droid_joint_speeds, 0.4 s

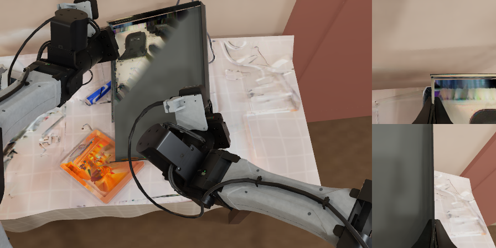R joints 58 99 62 -17 62 24, 328 -62 154, 90 -23 -37, -6 -91 40, 2. L joints -16 112 73 6 4 -26, 524 150 110, 77 -29 -56, -5 -92 40, 2. Camera 4 -4 859, 38 -2 -93, -1 -100 2

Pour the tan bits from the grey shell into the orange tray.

[0.01, 0.02, 0.05, -0.06, 0.03, 0.00, 1.00, 0.01, 0.00, -0.02, 0.04, 0.04, -0.02, 1.00]
